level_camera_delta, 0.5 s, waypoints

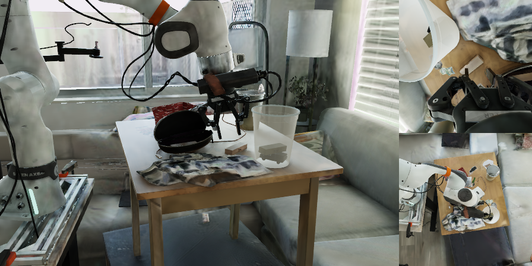R 81 272 911, 21 97 9, -97 22 -7, 48. Camera 327, 0 29 96, 100 0 0

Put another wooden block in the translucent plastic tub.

R496496495551559504499
